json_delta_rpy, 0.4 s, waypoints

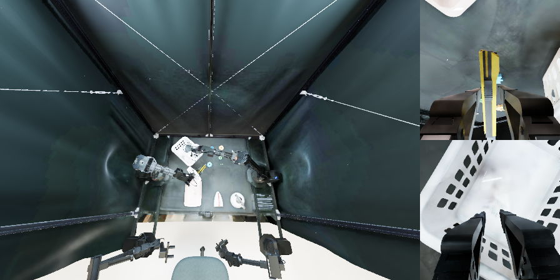R 170 165 115, 7 55 -83, 99 -15 -1, 16. L 18 73 107, 41 -40 -82, 70 71 0, 20. Camera -241 1 1259, 45 -1 -89, 1 -100 2

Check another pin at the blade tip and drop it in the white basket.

{"right": {"position": {"x": 14.6, "y": -71.9, "z": 47.7}, "rotation": {"roll": -3.9, "pitch": 1.0, "yaw": -6.3}, "grip": 0.26}, "left": {"position": {"x": 0.1, "y": 0.0, "z": 0.0}, "grip": 0.00}}
